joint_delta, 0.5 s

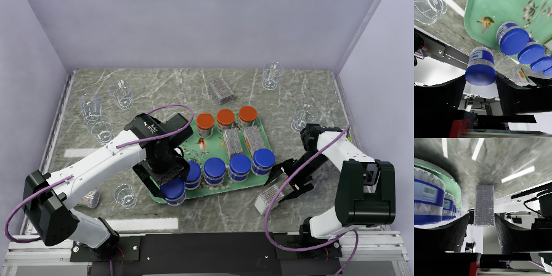R joints -3 86 48 -68 -25 53, 155 -215 76, -24 43 -87, -86 -51 -2, 64. L joints -48 82 76 -81 1 -87, 138 103 165, 2 -3 -100, 64 -77 3, 71. Camera -180 23 962, 51 -2 -86, -2 -100 2

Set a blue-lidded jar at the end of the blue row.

R418495665326553380502 L643488433534500372459
